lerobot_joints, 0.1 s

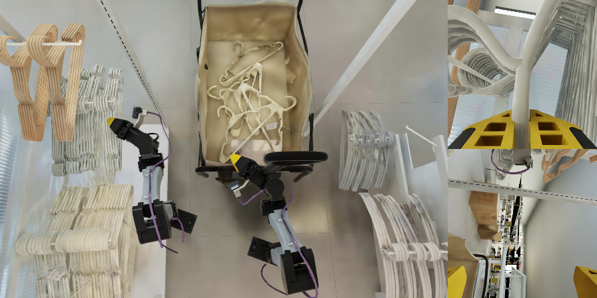R joints 31 75 31 50 -40 -94, 262 50 595, 32 94 9, -17 -4 99, 79. L joints 31 71 33 46 -47 87, 240 511 616, 22 97 10, 18 6 -98, 5. Camera -2 -2 1658, 26 9 -96, 34 -94 1
{"right_j1.pos": 30.7, "right_j2.pos": 74.5, "right_j3.pos": 31.3, "right_j4.pos": 50.0, "right_j5.pos": -40.1, "right_j6.pos": -93.7, "right_grip.pos": 85, "left_j1.pos": 30.5, "left_j2.pos": 70.9, "left_j3.pos": 33.5, "left_j4.pos": 45.8, "left_j5.pos": -46.5, "left_j6.pos": 87.1, "left_grip.pos": 6}

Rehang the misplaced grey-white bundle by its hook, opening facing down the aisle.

{"right_j1.pos": 30.7, "right_j2.pos": 74.5, "right_j3.pos": 31.3, "right_j4.pos": 50.0, "right_j5.pos": -40.1, "right_j6.pos": -93.7, "right_grip.pos": 86, "left_j1.pos": 31.1, "left_j2.pos": 67.6, "left_j3.pos": 37.1, "left_j4.pos": 41.4, "left_j5.pos": -46.7, "left_j6.pos": 86.4, "left_grip.pos": 0}
